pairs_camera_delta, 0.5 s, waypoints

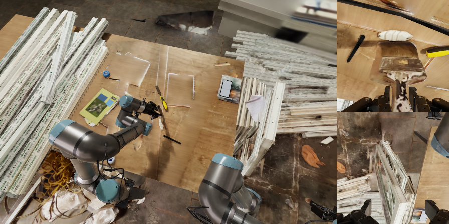R 641 390 741, 12 -5 99, -97 -23 11, 88. L -63 7 1270, 63 22 75, -18 -89 42, 35. Camera 1358, 0 -43 -90

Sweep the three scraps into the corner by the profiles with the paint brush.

R: grip=+1 | L: position x=-43 y=+8 z=-5 rotation rx=+0.0 ry=-1.2 rz=-2.3 grip=-35
